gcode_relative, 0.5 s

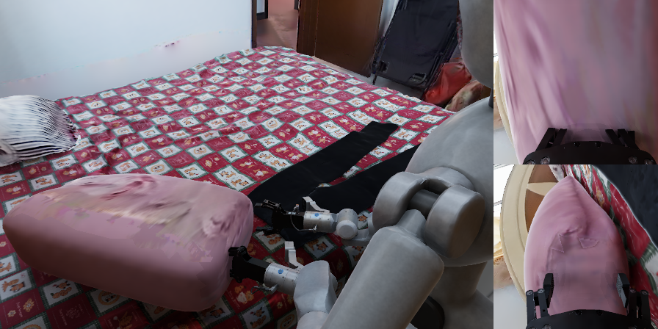R 494 135 81, 78 62 -13, -26 13 -96, 69. L 387 341 134, 92 36 -17, -24 16 -96, 21. Camera -188 699 880, 66 -50 -56, -60 -80 0

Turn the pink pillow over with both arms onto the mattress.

T1 G91 G1 X21.8 Y18.5 Z-4.4
T2 G91 G1 X-0.1 Y-0.3 Z-0.3 A0.0 B0.0 C0.0 S0.0
